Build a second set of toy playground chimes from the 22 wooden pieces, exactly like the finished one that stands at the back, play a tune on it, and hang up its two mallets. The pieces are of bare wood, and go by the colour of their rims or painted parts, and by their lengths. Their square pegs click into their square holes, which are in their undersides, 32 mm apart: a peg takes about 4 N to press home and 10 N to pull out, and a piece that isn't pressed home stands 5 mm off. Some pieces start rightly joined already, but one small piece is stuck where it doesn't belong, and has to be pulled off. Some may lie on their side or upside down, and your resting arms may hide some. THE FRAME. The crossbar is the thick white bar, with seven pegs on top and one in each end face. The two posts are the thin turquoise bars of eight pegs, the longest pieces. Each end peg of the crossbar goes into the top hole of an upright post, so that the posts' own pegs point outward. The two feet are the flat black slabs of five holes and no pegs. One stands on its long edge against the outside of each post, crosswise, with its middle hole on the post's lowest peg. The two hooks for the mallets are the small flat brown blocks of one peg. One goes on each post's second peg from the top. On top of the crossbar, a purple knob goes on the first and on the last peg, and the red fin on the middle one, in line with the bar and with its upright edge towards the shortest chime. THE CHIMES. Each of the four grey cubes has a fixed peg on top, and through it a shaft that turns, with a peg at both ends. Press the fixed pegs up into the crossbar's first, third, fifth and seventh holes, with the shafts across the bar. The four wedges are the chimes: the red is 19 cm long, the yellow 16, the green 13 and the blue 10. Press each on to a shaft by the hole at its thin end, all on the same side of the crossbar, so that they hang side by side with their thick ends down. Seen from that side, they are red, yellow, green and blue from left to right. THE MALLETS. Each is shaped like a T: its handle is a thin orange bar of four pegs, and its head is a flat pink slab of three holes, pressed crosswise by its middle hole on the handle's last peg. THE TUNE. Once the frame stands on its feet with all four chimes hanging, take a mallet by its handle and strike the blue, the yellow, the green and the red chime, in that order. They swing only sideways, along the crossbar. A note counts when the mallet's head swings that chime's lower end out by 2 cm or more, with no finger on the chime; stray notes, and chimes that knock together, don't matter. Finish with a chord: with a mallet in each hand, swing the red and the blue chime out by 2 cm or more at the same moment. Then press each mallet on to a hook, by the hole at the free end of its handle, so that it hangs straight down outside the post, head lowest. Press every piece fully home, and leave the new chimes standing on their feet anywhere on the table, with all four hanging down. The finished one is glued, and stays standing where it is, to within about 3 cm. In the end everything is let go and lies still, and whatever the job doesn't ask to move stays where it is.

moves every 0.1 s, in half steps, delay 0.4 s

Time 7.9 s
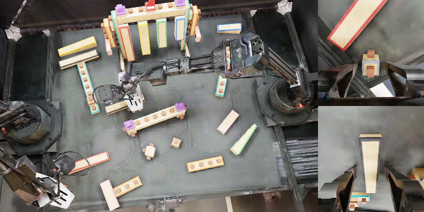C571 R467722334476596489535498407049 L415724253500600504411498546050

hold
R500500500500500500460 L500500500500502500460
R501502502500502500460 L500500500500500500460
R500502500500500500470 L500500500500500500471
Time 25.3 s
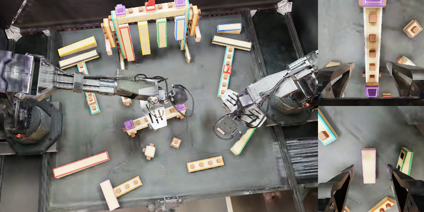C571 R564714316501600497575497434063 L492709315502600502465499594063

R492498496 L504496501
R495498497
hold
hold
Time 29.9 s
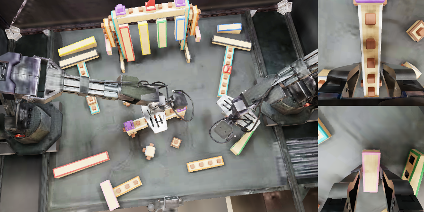C571 R563722316501600497575497434031 L492717314502600502466499594031

R457444402499438503490 L437452595
R449452382499436503490 L425472603501500496490
R446470374501434502490 L430498593501502497490
R446484372501434502490 L438516578
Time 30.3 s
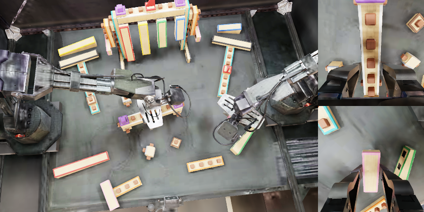C571 R562712313502600498584497445031 L488708317502600502469499595031

R457506394501438502490 L462534547499502498490
R465520413501442502490 L482542524
R474534443499458503490 L497528509
R482542464499474503490 L499516503
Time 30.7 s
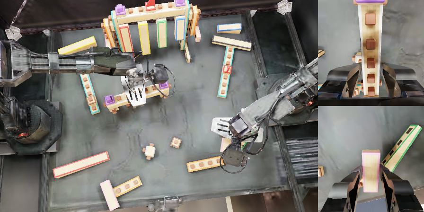C571 R554706294503600498598497482031 L476705333502600502471499596031

R490528480499488503490 L500506500
R495512485499494503490 L498504501
R496498489 L501504502
R499496490 L500504500
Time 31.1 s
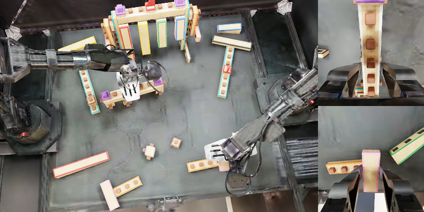C571 R550711281503600500599497513031 L472711338504600502472499596031

R499496490
R500498492
R500496492
R498496492
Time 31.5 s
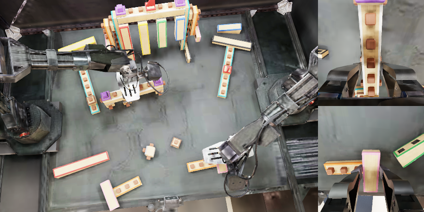C571 R549714280503600499599497516031 L472711338504600502473499596031

R497498497
R497498499
hold
hold
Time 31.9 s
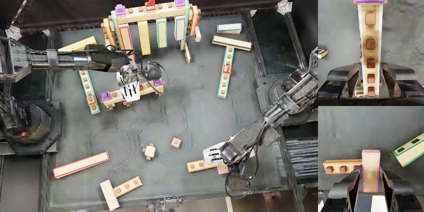C571 R549714280503600499599498517031 L472711338503600502472499596031

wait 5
L500506500
L501512502503502501490
L501514502
L497512499
L499508496
L499504496
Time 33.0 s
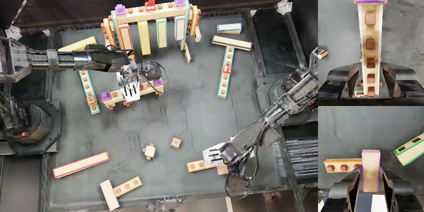C571 R549713279502600499599498517031 L472712338504600502472499596031

L499502496
L496502495
L499500496
hold
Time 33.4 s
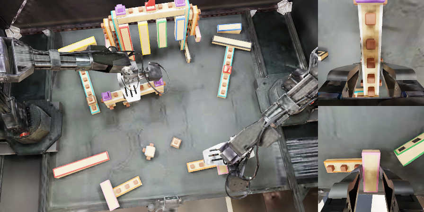C571 R549713279502600499599498517031 L473713339503600502473499596031

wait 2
L499502496
hold
L501504497
L503504501
L503506501
L500510500
L498508501
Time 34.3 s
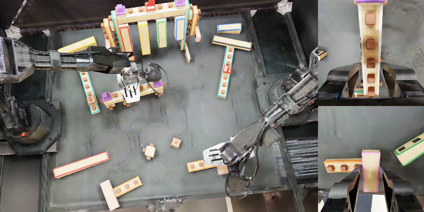C571 R549713279502600499599498517031 L472714338503600503473498596031

L500508500
L498504501
L500504500
hold
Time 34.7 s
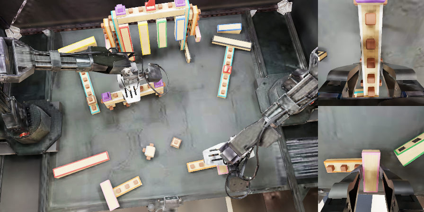C571 R549713279502600499599498517031 L472714338503600503473498596031

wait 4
L498508501
L497514499
L496516499
L495516497499500503490
L493514498
L491512499497500505490
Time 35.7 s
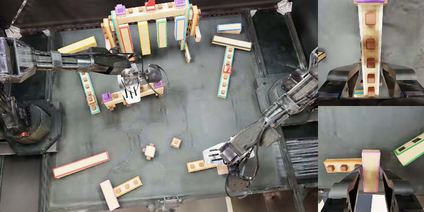C571 R549713279502600499599498517031 L472716338503600503473498596031

L489516497
L489514497497504505490
L491512499499508504490
L491514499499498504490
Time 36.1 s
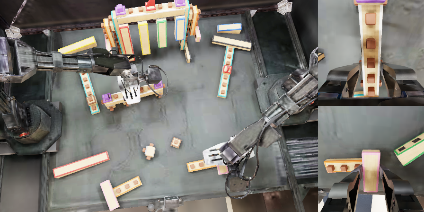C571 R549713279502600499599498517031 L472717338503600503473498596031

L491514499497490505490
L491514499499494504490
L489514497498502507490
L489514497
L491514497
L491512499
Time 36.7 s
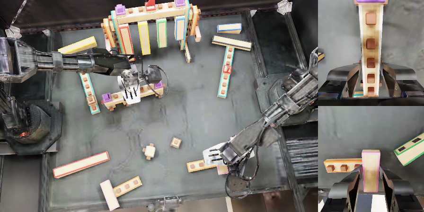C571 R549713279502600499599498517031 L472717338503600503472498596031

L491514497
L491512499
L491514497
L491514497
L491512499
L489514497
L491514497
R499506498 L491514497
R499510496 L491512499
R499512498 L491514497
R501512497 L491512499
R502510499 L491512497
R504508501 L491514497
R504508501 L491514497
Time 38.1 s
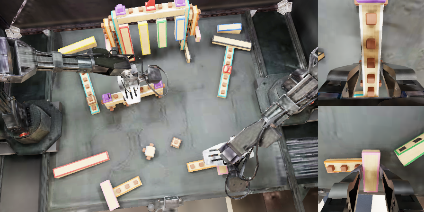C571 R549714279502600499599498517031 L472717338503600503472498596031

R502506499 L491514497
R504508501 L491512499
R504504501 L491514497
R504504501 L491512499
R503504503 L489514497
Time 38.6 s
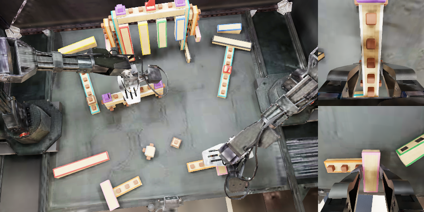C571 R548714279502600499599499517031 L472717338503600503472498596031

R503504501 L491514497
R503504501 L491512499
R500504500 L491512499
R501506502 L491514497
R500508500 L491514497
R501510502 L491512497
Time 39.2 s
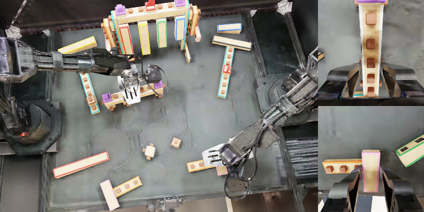C571 R549715279502600499599498517031 L472717338503600503472498596031

R500508500 L491514497
R500506500 L491514497
R501508502 L491512499
R501508502 L491512499
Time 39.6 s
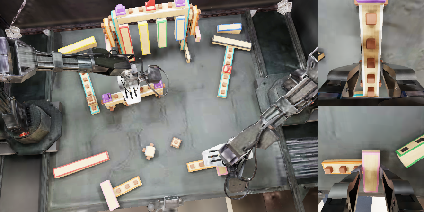C571 R549716279502600499599498517031 L472717338503600503472498596031

R500508500 L491512499
R500508500 L491514497
R501508502 L489514497
R501506502 L489514497
R500508500 L491512497
R503508501 L491514497
R501506502 L491514499
R500508500 L491512499
R501508502 L491512499
R501502502 L492512496
R500496500 L491512499
R500492500 L492512496
R500488500 L491514497
R501490502 L491512497
R502494506 L491514497
R499496503 L491512499
R499500504 L491514497
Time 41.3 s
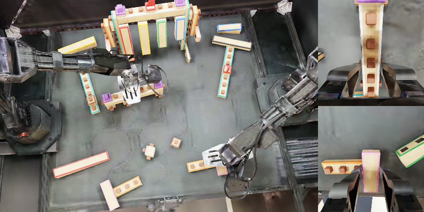C571 R549716279502600499599498517031 L472717338503600503472498596031

R497500503 L491514497
R497498503 L491514497
R497498503 L491514497
R499498503 L491514497
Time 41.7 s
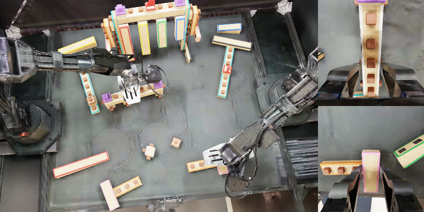C571 R549716279503600500599497517031 L472717338503600503472498596031

R497498503 L491514497
L491512499
L491512499
L491512499
L491512499
R498500501 L491512499
R500502500 L491514497
R500506500 L491512499
R500508500 L491512497
R498510501 L491512499
R500510500 L491514497
R503508501 L492512496
R503506501 L491514497
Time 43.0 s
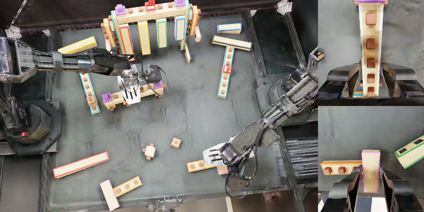C571 R549716279502600499598498517031 L472717338503600503472498596031

R502508499 L492512496
R500506500 L489514497
R500506500 L491514497
L491514497
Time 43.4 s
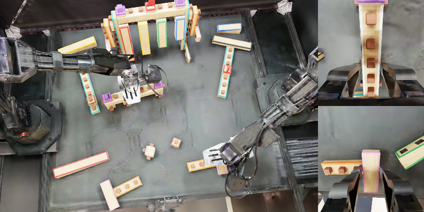C571 R549716279501600498599499517031 L472717338503600503472498596031

L491512499
L491512497
L491512499
R503506501 L491514497
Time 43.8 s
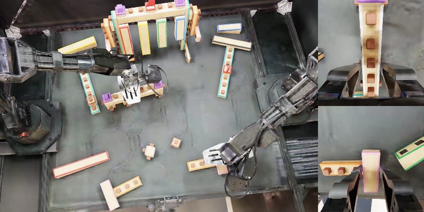C571 R549717280502600499598498517031 L472717338503600503472498596031

R501510502 L491514497
R503516503 L491514497
R504514505501500497490 L491514497
R506512506 L491512499
R509512508 L489514497
R509510508503500497490 L492512496
R509510508503504497490 L489514497
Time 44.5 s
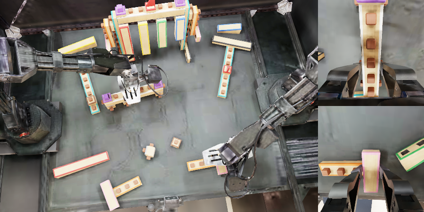C571 R549718279502600499598499517031 L472717338503600503472498596031

R509510508503510497490 L491514497
R508510506503500497490 L491512497
R508510506503488497490 L489514497
R506508505503492497490 L489514497
R508510506503502497490 L491512497
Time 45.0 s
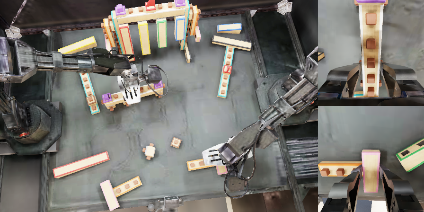C571 R549718279502600499599498516031 L472717338503600503472498596031

R508510506 L491512497
R508510506 L491512497
R506508506 L491514497
R506508506 L491514497
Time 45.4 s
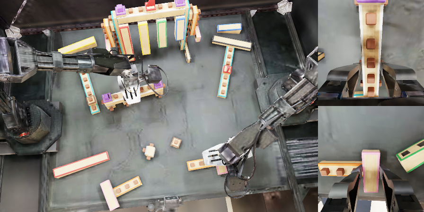C571 R549718279502600499598498518031 L472717338503600503472498596031

R508510506 L491512499
R508508506 L491512499
R506510506 L491514497
R508510506 L491512499
R509510508 L491514497
R508510506 L491514497
R508508504 L491512499
R506506505 L496504499499500503490
R505504503501500497490 L499494503500500500490
R503504501 L498498501500500500534
R503502501500500500490 L500498500500500500534
R503504503 L498498501500500500529
R503502501 L498498501500500500509
R503490503 L500472500
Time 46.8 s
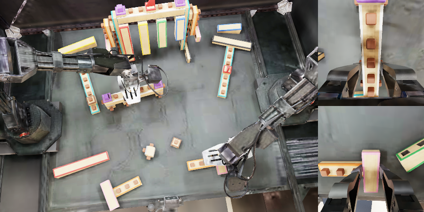C571 R549718279502600499599498517031 L472717338503600503472498596033

R503476501 L500446500
R503460503500510500490 L508422493502504493500
R499444503498522501490 L517408488505506484500
R494442508497542503490 L527416460512514463500
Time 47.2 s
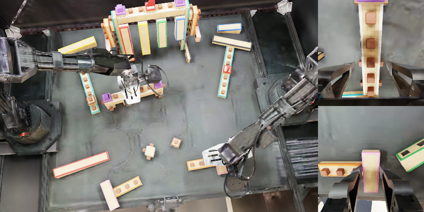C571 R549718279502600499599498517031 L472717338502600503472498596063

R490446516497556503490 L533430437517520447500
R489454531497570503490 L532462402515530433500
R490460541497578503490 L530488382513536427500
R491470551497582503490 L524514369506540433500
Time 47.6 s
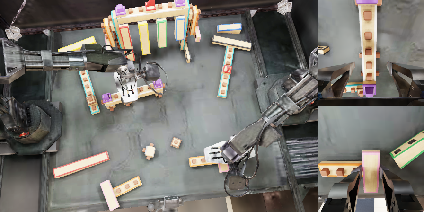C571 R550714281504600501600496508031 L472706336506600504474498597063

R497482559497582503490 L518530362502542439500
R499496563498582501490 L513544374495538449500
R499506563498584501490 L512546383492536454500
R498516555498580501490 L513552408493526471500
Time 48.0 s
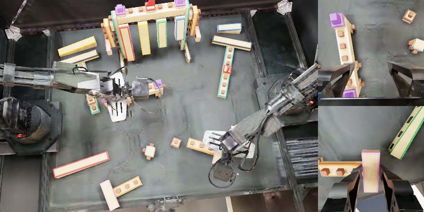C571 R548708288503600499593497465031 L477700318545589508491496599063

R500522546499574503490 L519554425493522483500
R499526532499566503490 L519546454496514495500
R499526523499558503490 L518538476500508500500
R500528513498538501490 L514520491
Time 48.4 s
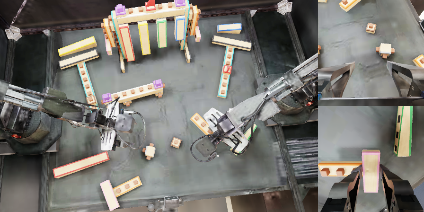C571 R548708300502600498563497422031 L479706296570571493512498599063

R500532508500522500490 L515504495
R501536504500510500490 L512498498
R503536501 L512496498
R501524502 L510498497
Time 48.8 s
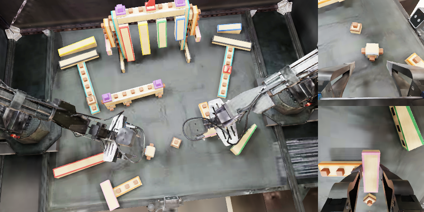C571 R548713306500600497527497404031 L481713289571569486519500598063

R501510504 L510498497
R501504504 L508498498
R503506503 L506498498
R503504503
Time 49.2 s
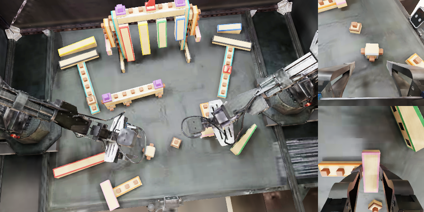C571 R548718306499600497521497402031 L482714288571569486519500598063

R501504504
R503504501
R503506503
R503506503
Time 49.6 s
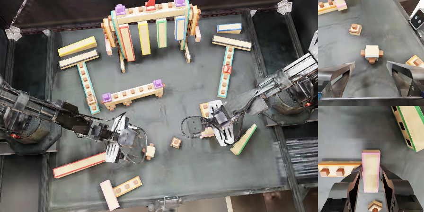C571 R548718306499600497521497402031 L483714288572568486519500598063

R501504504
R503504501
R503506503
R503504501
R503504503
R503506503
R503504503
R503504501
R501504504
R501504504
R503500501 L504506501
R501496502 L512512498
R503498501500500500519 L530526495499502498500
R502498499500500500519 L544540493
R500498500500500500517 L534530496499500498489
L517512501500498500489
L508498506499498498493
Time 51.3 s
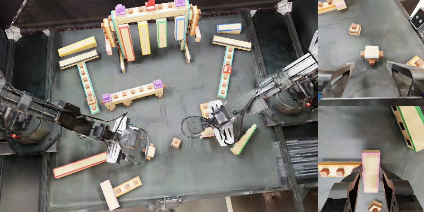C571 R548718306499600497521497402032 L484715288572568486520500598063

L504498505
L502498506
L502498506
R501486502 L500500506500498500489
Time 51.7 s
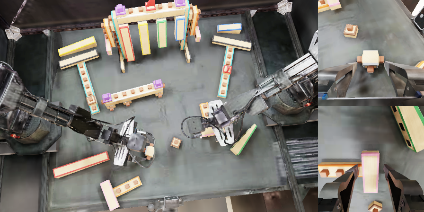C571 R548718306500600497521497402049 L489720286572568485521499598053

R500474500 L501498504500498500489
R500450500499498503500 L501498504500498500460
R497432497499496503500 L501498502500500500460
R514426485499476504514 L500498500500500500469
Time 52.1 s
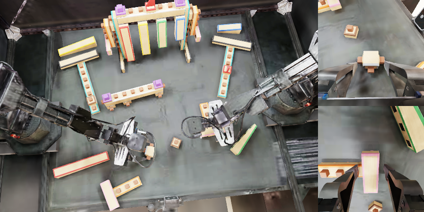C571 R548718306500600497521497402049 L489720286572568485521499598051

R537430476499458503514 L500498500500500500469
R567448460499444503508 L500500500500500500469
R591466449499438503500
R600500450500436500500
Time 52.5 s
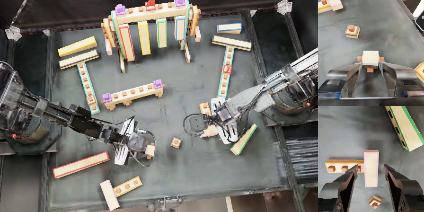C571 R550711307501600498523497403052 L489720287572568485521500598033

R594522458502438499500
R564542472502452499500
R539554484501464502500
R519542494502480499500
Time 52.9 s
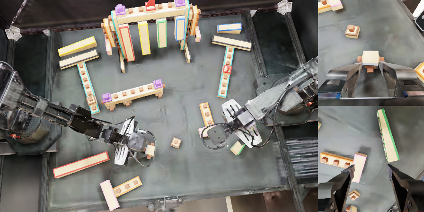C571 R561703300500600497553497415063 L489720287572568485521499598033

R508522498502490499500
R506510498
R506508500
R506506500
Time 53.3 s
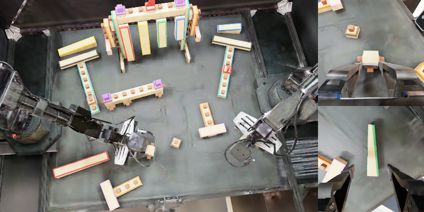C571 R571708295500600497574498433063 L489720287572568485521499598033

R506506500
R504504499
R502504499
hold
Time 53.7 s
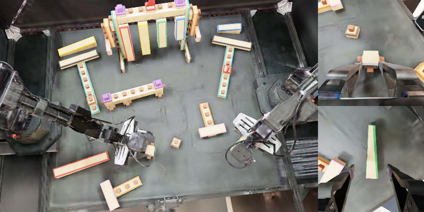C571 R571710295500600497575498434063 L489720287572568485521499598033

hold
hold
hold
hold
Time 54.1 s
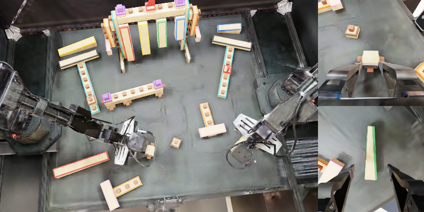C571 R572710295501600498576498435063 L489720287572568485521499598033

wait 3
R501510502 L498474501
R503518501 L498448501
R500540500 L495440506506496513490
R500560500 L492450509512494524490
R500544500500500500485 L478460515513490542490
R500520500500502500485 L464464519512486553490
R500504500500502500477 L451472526510484566490
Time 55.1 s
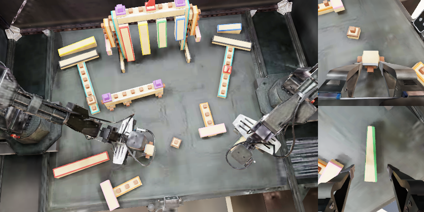C571 R572713295501600498576498435063 L488715287571569486520500598033

R500502500500500500485 L442482535510482574490
R501500502500502500460 L443494539508480581490
R501500502500502500465 L443506541505480584471
R500500500500500500477 L451514536503482585471
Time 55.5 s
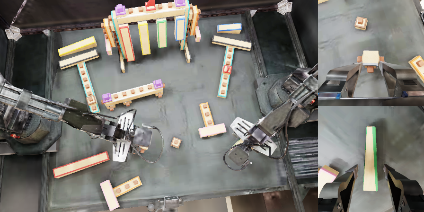C571 R572719295501600498576498435046 L483710291549587497513497599033

R501500502500500500477 L453518531499482586471
R501500502500500500477 L463522524498486582490
L470522520495488579490
L477522513495490571490
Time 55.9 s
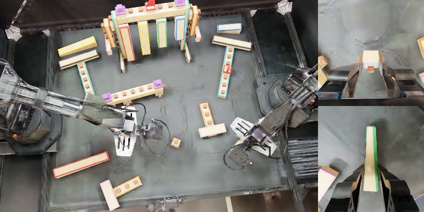C571 R572719295501600498576498435024 L473710297503600504503496600031

L485518511492492561490
L492522507495496544490
L497524503496498528490
L500526500498498513490
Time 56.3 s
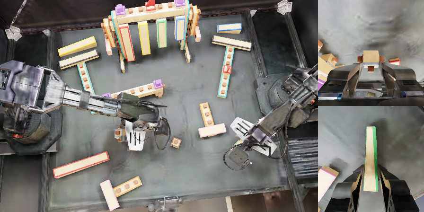C571 R572719295501600498576498435024 L466715301454589501497497600031

L502530499
L503518501
L503508501
L503508501
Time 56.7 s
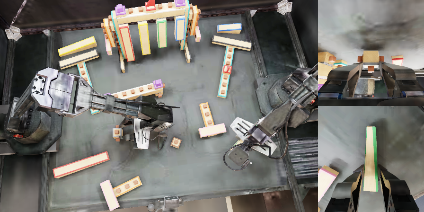C571 R572719295501600498576498435024 L464720302434575498494498600031

L501508502
L503508501
L503508501
L501508502
L501506502
L503508501
L501506502
L503508501
L503508501
L503508501
R500488500 L500502500
R500476500 L498498501
R501460497496498495490 L498498501500500500523
R497448490491494492490 L498498501500500500523
R504448480481490479490 L498498501500500500520
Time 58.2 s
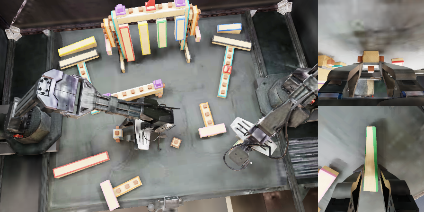C571 R572719295501600498576498435024 L463722302432574497494499600031

R514454471473484467490 L496498501
R533466456465480454490 L505488503
R547474443460476445490 L515480502
R554494439459476443490 L532462503501498497500
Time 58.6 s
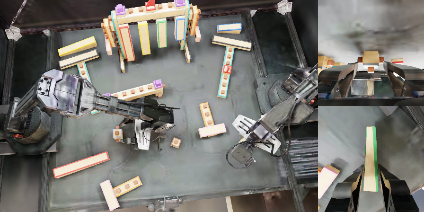C571 R574714295507600496578492438024 L464722302433574497494499600050

R554510444461476443490 L545452505502498493500
R538522453466480450490 L540442515504496474500
R529530464469482453490 L530436524507494454500
R512532477478488469490 L520406544509492434512
